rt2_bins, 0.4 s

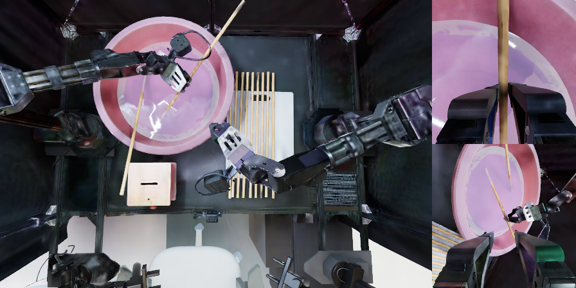R -36 -9 310, 52 54 -66, 46 47 75, 27. L 174 83 137, 15 -53 -83, -78 -59 24, 5. Camera -123 -1 862, 9 -2 -100, 0 -100 2

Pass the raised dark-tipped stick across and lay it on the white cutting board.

0 128 128 128 128 128 128 51 97 113 174 129 185 110 255
